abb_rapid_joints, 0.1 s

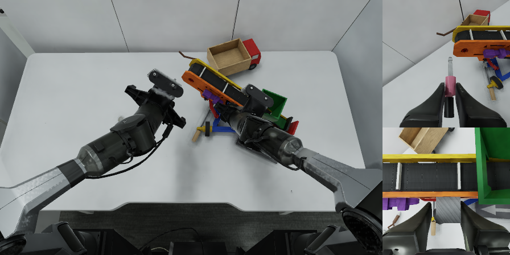R joints 40 96 -55 -44 29 104, 351 -110 143, 59 7 -80, -40 -84 -37, 39. L joints -46 86 -63 49 38 -41, 350 80 248, 75 -12 -65, -43 -83 -34, 16. Camera 2 -3 847, 40 2 -92, 1 -100 -2
T_ROB_R: MoveAbsJ [40.4,95.8,-54.8,-43.8,29.1,104.1], vmax, fine, tool0;
T_ROB_R: g_MoveTo 38.5;
T_ROB_L: MoveAbsJ [-46.0,85.8,-62.5,49.2,38.2,-41.4], vmax, fine, tool0;
T_ROB_L: g_MoveTo 15.7;

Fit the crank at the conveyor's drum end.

T_ROB_R: MoveAbsJ [40.1,95.9,-54.8,-43.1,29.4,103.7], vmax, fine, tool0;
T_ROB_R: g_MoveTo 0.0;
T_ROB_L: g_MoveTo 0.0;
